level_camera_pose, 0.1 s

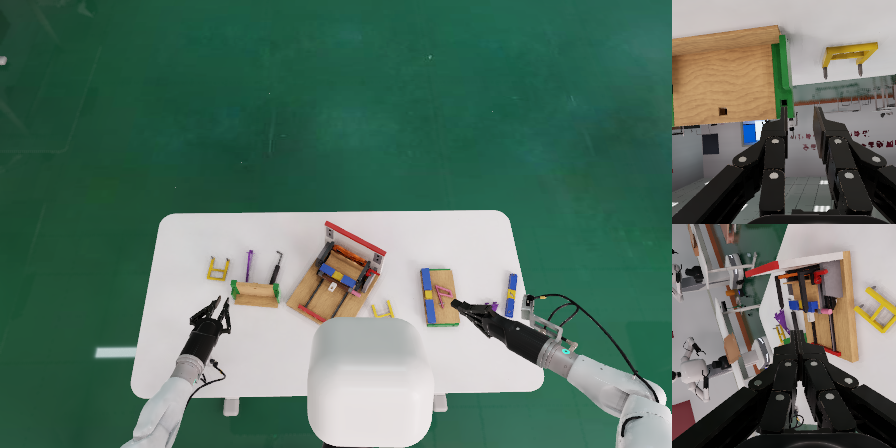R 322 1133 379, -66 43 61, 28 90 -33, 0. L -314 1308 443, 15 48 86, -97 -7 21, 20. Camera 1393, 1 88 47, 100 -1 0
R581783345434543561528590467000 L422827361515548586403493521020

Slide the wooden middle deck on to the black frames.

R581783345434543561529590467000 L424830358514547587402496518021
